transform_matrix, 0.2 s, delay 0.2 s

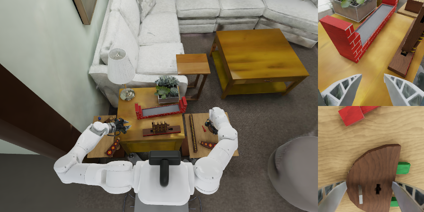R 442 -473 15, -3 -23 -97, 99 -12 0, 68. L 439 265 152, 45 -58 -68, -79 -61 0, 34. Camera -98 8 1389, 50 1 -87, 0 -100 -1
right matrix: 0.122 0.992 -0.026 0.442 0.965 -0.124 -0.230 -0.473 -0.231 0.003 -0.973 0.015; gripper: 0.068
left matrix: 0.421 -0.789 0.448 0.439 -0.535 -0.615 -0.580 0.265 0.733 0.004 -0.680 0.152; gripper: 0.034

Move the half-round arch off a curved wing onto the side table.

right matrix: 0.121 0.992 -0.025 0.442 0.965 -0.124 -0.230 -0.473 -0.231 0.003 -0.973 0.015; gripper: 0.032
left matrix: 0.420 -0.789 0.449 0.439 -0.535 -0.615 -0.579 0.265 0.733 0.004 -0.681 0.152; gripper: 0.035
